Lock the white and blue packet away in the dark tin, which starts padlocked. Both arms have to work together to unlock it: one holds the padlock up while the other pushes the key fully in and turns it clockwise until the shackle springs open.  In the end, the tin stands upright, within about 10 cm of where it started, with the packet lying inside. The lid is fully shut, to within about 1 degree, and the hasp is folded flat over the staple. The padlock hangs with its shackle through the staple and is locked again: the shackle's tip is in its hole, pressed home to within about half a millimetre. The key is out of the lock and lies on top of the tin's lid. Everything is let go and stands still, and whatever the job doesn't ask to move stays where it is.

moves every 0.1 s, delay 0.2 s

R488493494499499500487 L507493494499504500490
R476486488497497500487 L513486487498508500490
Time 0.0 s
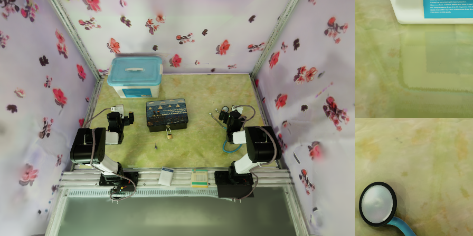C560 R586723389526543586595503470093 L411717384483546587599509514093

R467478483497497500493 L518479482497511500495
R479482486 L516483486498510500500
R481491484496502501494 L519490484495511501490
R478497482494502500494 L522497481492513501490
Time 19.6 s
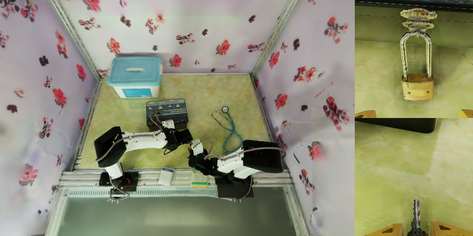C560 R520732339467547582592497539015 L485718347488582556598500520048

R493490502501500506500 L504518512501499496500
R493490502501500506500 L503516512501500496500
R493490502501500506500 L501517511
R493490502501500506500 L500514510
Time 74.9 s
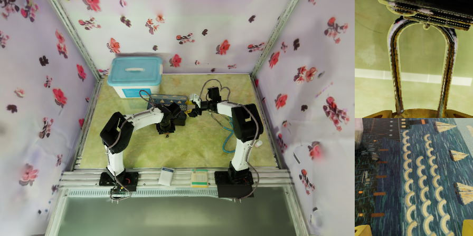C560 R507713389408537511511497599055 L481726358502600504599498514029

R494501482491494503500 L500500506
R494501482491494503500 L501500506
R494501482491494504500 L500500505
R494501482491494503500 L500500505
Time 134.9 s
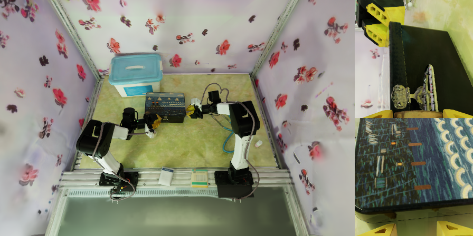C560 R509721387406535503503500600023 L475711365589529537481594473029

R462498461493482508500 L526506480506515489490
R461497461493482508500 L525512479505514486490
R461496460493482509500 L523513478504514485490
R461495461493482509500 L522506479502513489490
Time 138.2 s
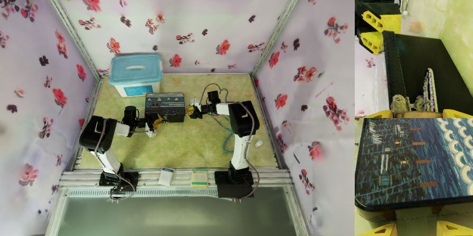C560 R508722387407536504503499600023 L476713366591529530479594471029

R460489458496481510500 L524498484508515486490
R460489458496481510500 L521509484506513482490
R460489458495481510500 L521512484503512482490
R460489456494481510500 L520516484498510484490
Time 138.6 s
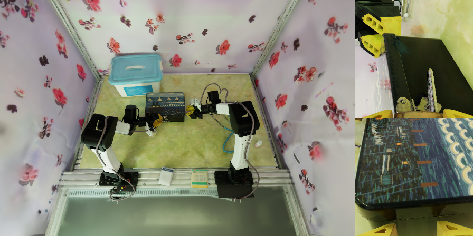C560 R508722388407537505504497600023 L476714367593524527482595476030

R460489456494480510500 L521505485497508491490
R460489456494480510500 L522498485496507497490
R460489456494480510500 L524486484497507505490
R460489456494480510500 L526475483501508510490
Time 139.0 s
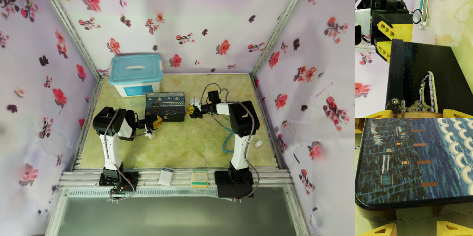C560 R509722388407537505504497600023 L476717367596509525495598483030

R460489456494481510500 L530466483506509513490
R461490457494481509500 L533460485511511514490
R461491458494481509500 L533468487512513511490
R461491458495482509500 L533473488512514508490
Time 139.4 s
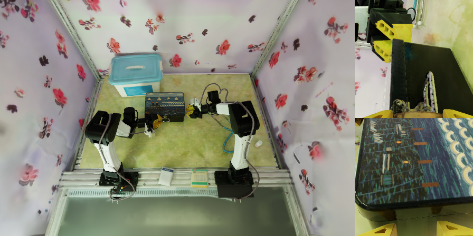C560 R508722387407536504503497600023 L476712366595519526488596475029

R461491458495481509500 L529486487510513501490
R461491457495481509500 L526497486508511496490
R461490457495481509500 L523509486505510490490
R461489457495481509500 L521519486502509486490
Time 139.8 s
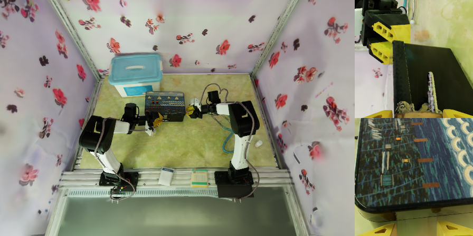C560 R508722388407536505504497600023 L477710366593526525480595476029

R460489457494480510500 L520519486501508485490
R460489456494480510500 L519517487499507487490
R460489456494480510500 L520510488496505493490
R460488456494480510500 L521500488496505498490
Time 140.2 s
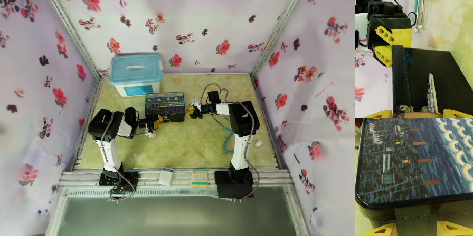C560 R508723388407537505504497600023 L477714366596515523490598481030

R460489456494480510500 L523488487496505505490
R460489456494480510500 L525478486499506510490
R460489456494480510500 L528469486503507514490
R461489457494481510500 L531463487509509515490
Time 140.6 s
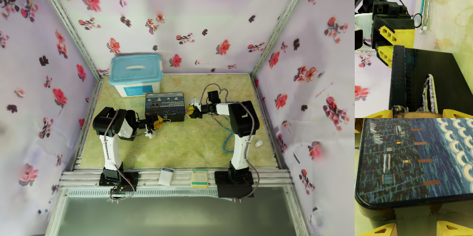C560 R508722388407537505504497600023 L477715366597510523494598479029

R461490458494481509500 L531469490511511512490
R461491458494482509500 L531475491511512508490
R461491458494481509500 L527489490509511502490
R461490457494481509500 L524499488507510497490
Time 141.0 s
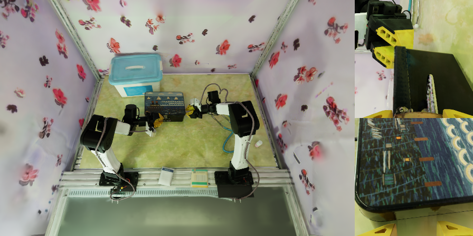C560 R508722387407536505504497600023 L478709366594524524482595477029

R461489457494481509500 L522511488504508491490
R461489457494481510500 L519519488502507487490
R460488456494480511500 L519514487502507489490
R460488456494480510500 L519511488500507490490
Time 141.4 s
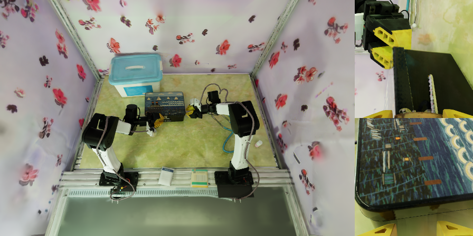C560 R508723388407537506505496600023 L479712366595521524484596478029

R460488455494480510500 L518515488495505491490
R460488455493480510500 L519510488494506494490
R460488455493480510500 L519503487493505498490
R460488455493480511500 L520496487494505503490
